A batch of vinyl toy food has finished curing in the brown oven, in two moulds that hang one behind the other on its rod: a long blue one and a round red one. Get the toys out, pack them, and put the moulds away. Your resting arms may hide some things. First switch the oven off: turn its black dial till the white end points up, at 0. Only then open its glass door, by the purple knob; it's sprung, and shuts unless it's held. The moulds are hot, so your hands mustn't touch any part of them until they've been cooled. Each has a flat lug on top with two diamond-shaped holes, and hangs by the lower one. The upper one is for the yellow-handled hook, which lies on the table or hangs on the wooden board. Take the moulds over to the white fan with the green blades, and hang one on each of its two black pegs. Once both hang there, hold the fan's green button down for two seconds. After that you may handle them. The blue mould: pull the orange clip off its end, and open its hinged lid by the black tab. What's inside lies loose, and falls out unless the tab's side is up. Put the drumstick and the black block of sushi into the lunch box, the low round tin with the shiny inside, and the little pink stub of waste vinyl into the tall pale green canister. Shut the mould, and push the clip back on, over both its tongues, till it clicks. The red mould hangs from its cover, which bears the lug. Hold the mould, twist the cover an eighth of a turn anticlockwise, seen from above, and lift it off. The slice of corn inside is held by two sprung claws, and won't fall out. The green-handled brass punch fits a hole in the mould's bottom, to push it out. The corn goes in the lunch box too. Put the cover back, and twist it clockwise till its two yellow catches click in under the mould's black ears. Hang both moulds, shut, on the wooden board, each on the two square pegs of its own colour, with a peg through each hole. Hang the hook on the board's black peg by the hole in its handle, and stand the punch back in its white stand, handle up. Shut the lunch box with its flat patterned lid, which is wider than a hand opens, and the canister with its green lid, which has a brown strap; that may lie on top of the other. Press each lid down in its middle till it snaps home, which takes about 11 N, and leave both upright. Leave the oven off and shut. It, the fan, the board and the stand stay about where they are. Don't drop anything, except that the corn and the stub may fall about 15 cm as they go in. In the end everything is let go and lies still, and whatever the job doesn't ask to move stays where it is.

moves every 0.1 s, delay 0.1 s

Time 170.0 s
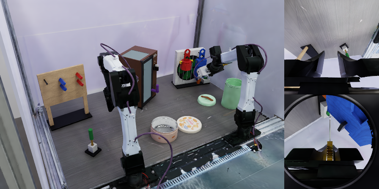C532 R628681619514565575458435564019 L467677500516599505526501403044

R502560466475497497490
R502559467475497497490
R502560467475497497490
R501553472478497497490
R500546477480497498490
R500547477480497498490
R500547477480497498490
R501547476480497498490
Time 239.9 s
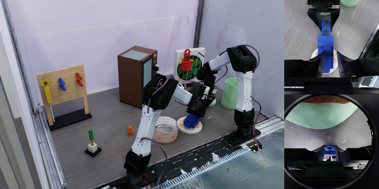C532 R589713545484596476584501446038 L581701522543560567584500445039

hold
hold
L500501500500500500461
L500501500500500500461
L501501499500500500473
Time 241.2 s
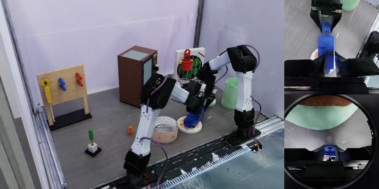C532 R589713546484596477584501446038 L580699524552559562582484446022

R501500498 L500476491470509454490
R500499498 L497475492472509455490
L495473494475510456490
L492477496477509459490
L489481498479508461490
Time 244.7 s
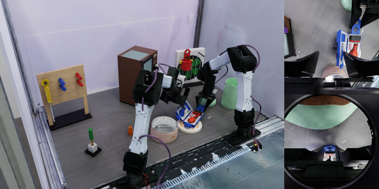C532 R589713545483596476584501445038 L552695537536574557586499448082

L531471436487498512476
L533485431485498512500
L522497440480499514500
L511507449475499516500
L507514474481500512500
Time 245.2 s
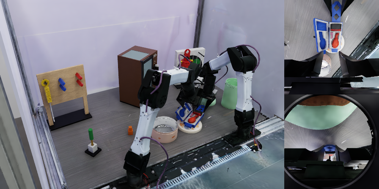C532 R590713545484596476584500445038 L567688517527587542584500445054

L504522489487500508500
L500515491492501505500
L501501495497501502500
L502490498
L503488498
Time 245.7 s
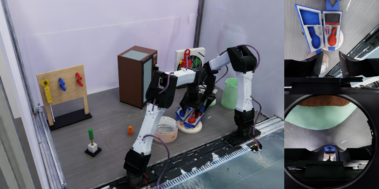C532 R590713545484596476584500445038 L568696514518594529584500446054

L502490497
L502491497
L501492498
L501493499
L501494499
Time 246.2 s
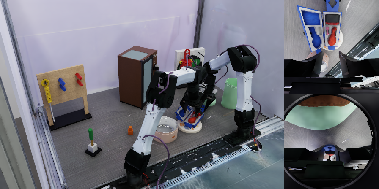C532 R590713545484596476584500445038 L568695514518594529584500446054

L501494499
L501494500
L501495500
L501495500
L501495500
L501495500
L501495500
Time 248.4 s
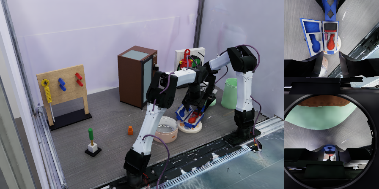C532 R590713545484596476584500445038 L572696517523592533584499445054

L497544496494501504500
L496537496494500504500
L498527497495500503500
L499522498496500503500
L499520498496500502500
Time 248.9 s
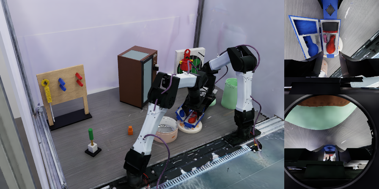C532 R590713545484596476584500445038 L572703517521593531584499445054

L498519498496500502500
L498520499496500502500
L498519498496500502500
L499520498496500502460
L499520498496500502460
L499518498496500502460
L499513498497501502483
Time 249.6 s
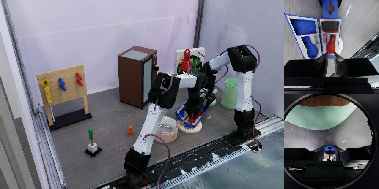C532 R590713545484596476584500445038 L572704517521593530584499445014

L499512498498500502489
L498512498
L498512498
L498512499
L498512498
L498512498
L498512498
L497512499
L497512499
L497511499
L498511498
L498512498
L498511498498500502540
L498511498498500502540
L497512498498500502540
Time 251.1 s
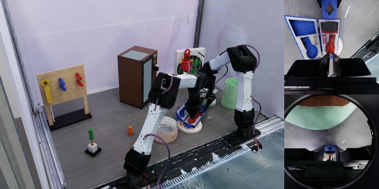C532 R590713545484596476584500445038 L573705517522593530583498445021

L495510497498500503517
L496506497499500502513
L497502497499500501506
L497498497
L497499497
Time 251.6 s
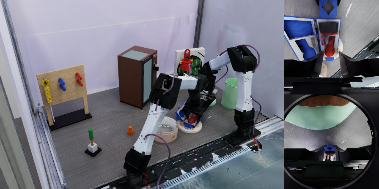C532 R590713545484596476584500445038 L573708517520594528583498445053

L497499498
L497485498501500500500
L497470498502500499500
L494460494
L492449490501500500500
L494439492503500498500
L496429495506500496500
L499434499508500494500
L501444502508500494500
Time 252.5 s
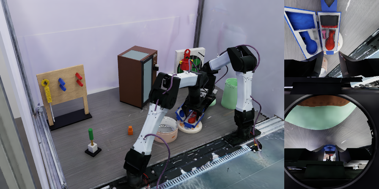C532 R590713545484596476584500445038 L571701514518595525583499445053

L500466500505500496500
L497485497501500499500
L496488496
L497488497
L497487497
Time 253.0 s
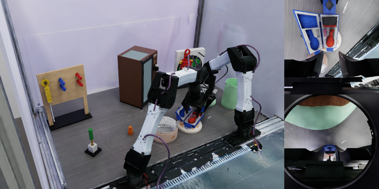C532 R590713545484596476584500445038 L571696514519594527583499445053

L497487497
L497487498
L498487498
L498487498
L499487499
L499488500503500499500
L500489500
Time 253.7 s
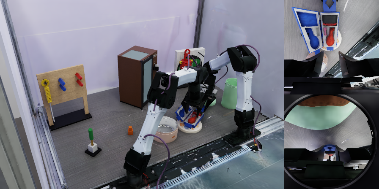C532 R590713545484596476584500445038 L570695513519595526583499445053

L500494501
hold
L500505501
L500505501
L500505501
L500504501
L500504501
L501504501
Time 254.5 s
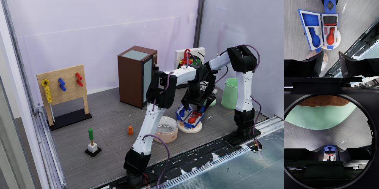C532 R590713545484596476584500445038 L570692513520594528583499445053

L501503502
L501503501
L501503501
L501503501
L501503501
L501503501
L501503500
L500503500
L502507504500500499500
L503511508501500498500
L505517510502500498500
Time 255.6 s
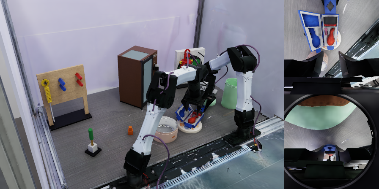C532 R590713545484596476584500445038 L570693514520594529584499445053

L506521511
L506524511
L505524511
L503523508
L503520506
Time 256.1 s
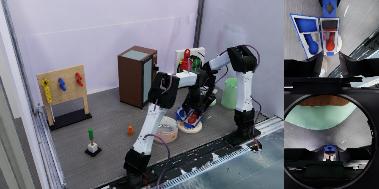C532 R590713545484596476584500445038 L572701516520593529584499445053

L502516505
L502515505
L501512503500501500500
L499510501
L498504500
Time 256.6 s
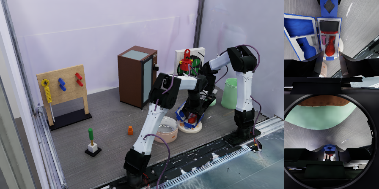C532 R590713545484596476584500445038 L573708517520593529584499445053

L498502499499501501500
L498502499
L498502499
L498502499
L498502499
L498502499499501501460
L498502499499501501460
L498502499498501500460
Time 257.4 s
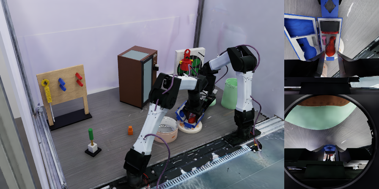C532 R590713545484596476584500445038 L572708517520593530584500445043

L499502499498501500466
L499502499498501500466
L499502499498500500466
L499501499
L499501499
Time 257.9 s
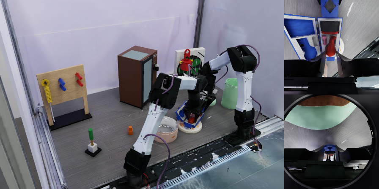C532 R590713545484596476584500445038 L572708517520593530583500445034

L499501499
L499501498
L499501499
L499501499
L499501499
L499501499
L499501499
L499501499
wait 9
L499501499
hold
hold
hold
hold
hold
L500491500501500500490
L501482501
L500474500
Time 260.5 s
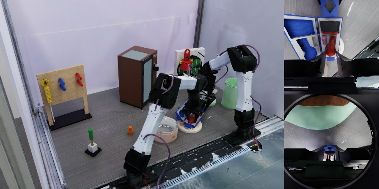C532 R590713545484596476584500445038 L572708517520594528583499445034

L500466500
L498457499502499499490
R503502501 L498448499502497499490
R503502501 L492446496502493500490
R502502501 L486450494502489501490
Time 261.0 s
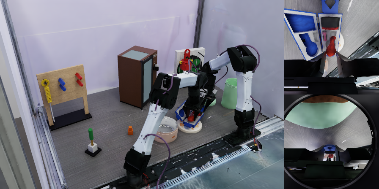C532 R589712545483595475583501445038 L570702515516596524584499445034

L472452488503481499490
L462446486505473497490
L452435484508466495490
L447428483511463494490
L449438487514462493490
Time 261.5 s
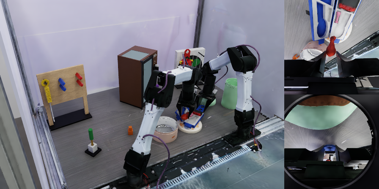C532 R589713545484596476584500445038 L557693507507598519595500468034

L452454489515462494490
L455481490515464496490
L458500492515465498490
L464510493514470499490
L471511497515475499490
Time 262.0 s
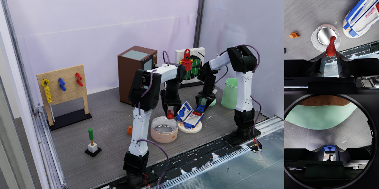C532 R589713545484596476584500445038 L537688497495597523599503510034

L484499504515484498490
L492490508514491498490
L500482514514496497490
L501481515513497497490
L501482514512498497490
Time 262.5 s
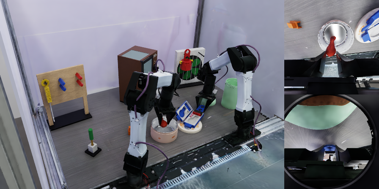C532 R590713545484596476584500445038 L530694492489597523597505525034

L501482514512498498490
L501482514512499498490
L501482513512499498490
L501484512511499498490
L501488509508499498490
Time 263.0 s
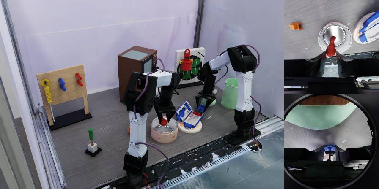C532 R590713545484596476584500445038 L530691494490596528596502527034

L501496505504500499490
L501502502
L500504500
L500503499
L500503499
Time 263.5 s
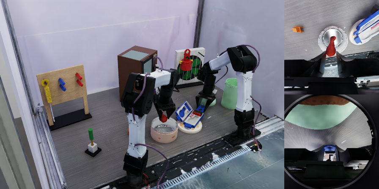C532 R589713545484596476584500445038 L530689496491594534596499527034

L500503499
L500503499
L500503499
L500502499
L500502499
L501502499
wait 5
L502507502
L503513505501501499490
L503525506
L503533507
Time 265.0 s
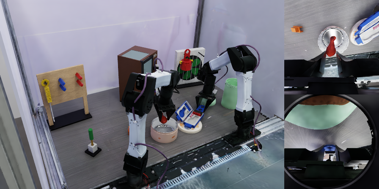C532 R589713545484596476584500445038 L530691496491594533596500527034

L502534507503501499490
L502532508503501498490
L501526508504501498490
L502521508504500498490
L502518507503500499490
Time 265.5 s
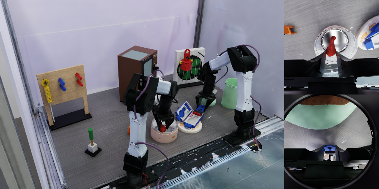C532 R589713545484596476584500445038 L529705495490595531596501527034

L502516505
L500513503501500500490
L499510501500500500490
L500502502501500499514
L501496504503500499512
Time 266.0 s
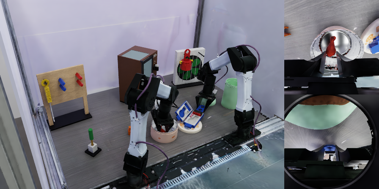C532 R589713545484596476584500445038 L529710495490595531596501527034

L500484502501500499512
L499473500500500500500
L498458497499501501500
L499444496499502501500
L504439500501505500500
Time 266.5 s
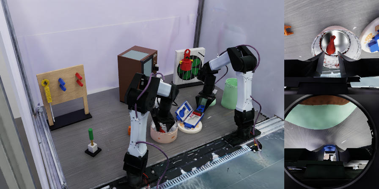C532 R589713545484596476584500445038 L529706495489595529596503527045

L508440502503508500500
L525445515508515497500
L541449528514521495500
L561452540519529493520
L574459549522535492520
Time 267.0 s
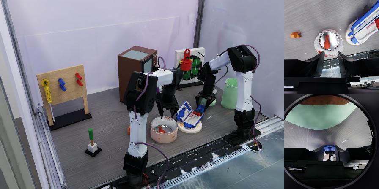C532 R589713545484596476584500445038 L536687501496592539599498516048

L579470553523536493515
L580476555524537493500
L579482555525536493500
L580485555527535492500
L578494553527534492500
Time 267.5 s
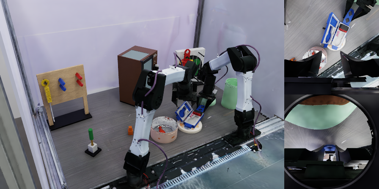C532 R589713545484596476584500445038 L561683517519582554597493476065

L576500550526533492500
L560505544521526494500
L545505539517519496500
L527500527512511497500
L516495519508505497500
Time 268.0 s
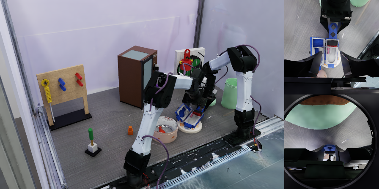C532 R589713545484596476584500445038 L578696530535574557586499449065

L512487513507503496500
L512482511506503495500
L513482510506503495500
L513483509506503496500
L513483509506503496500
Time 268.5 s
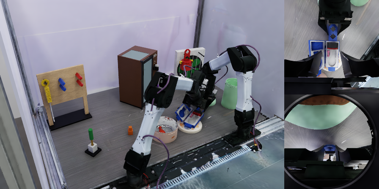C532 R589713545484596476584500445038 L579698531536574557585500447065

L513483509506503496500
L511484509505502496500
L509488506504502496500
L505494503502501498500
hold
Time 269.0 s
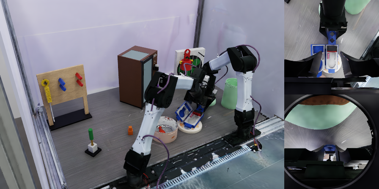C532 R589713545484596476584500445038 L581693534539569561584500446065

L500502499
L499502498
L499502498
L499502498
L499502498
L499502499
L500502499
L499502499
L499502499
L499502499
L499502499
L499502499
L500502499
L500502499
L499502499
L499511497
L498520496
L499527496500501500500
L501528498501501499500
L504523501502501499500
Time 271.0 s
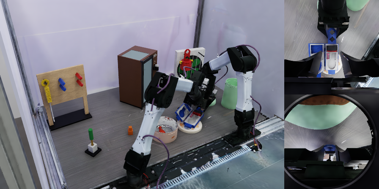C532 R589713545484596476584500445038 L580698533539570560584500445065

L505520502503501499500
L504517502
L503516502501501499500
L501514501
L500513500499501501500
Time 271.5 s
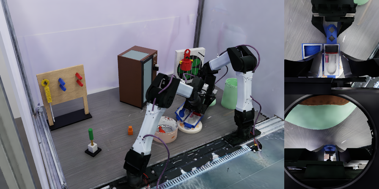C532 R590713545484596476584500445038 L581705533540569560583500445065

L502507501500501500500
L504500504501501500500
L504499504
L503498503
L503497503
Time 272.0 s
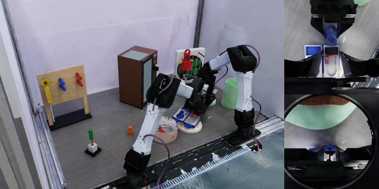C532 R590713545484596476584500445038 L582706534540568561583500445065

L503497503
L503497503501500499460
L503497503501501499460
L503497503501500499460
L502496503501500499460
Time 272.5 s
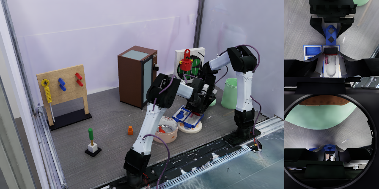C532 R589713545484596476584500445038 L582706534541568561583500444048

L502496503501500499460
L501497502501500500460
L501497501
L501497501
L501497501
L501497501
L501497501
L501497501
L501497501
L501497501
L501498501
L501498501
L501498501
L501498501
L501498501
L501498501
L501498501
L501498501
L501498501
L501498501
L501498501
L501498501
L501498501
L501498501
L501498501
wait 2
L499492500
L498485498499500500490
L497479497
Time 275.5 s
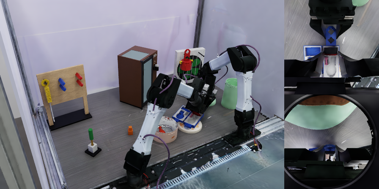C532 R590713545484596476584500445038 L582706534541569560583500444048

L496473496498500501490
L492465497
L489457497498500501490
L481464486494505503490
L472476472489509507490
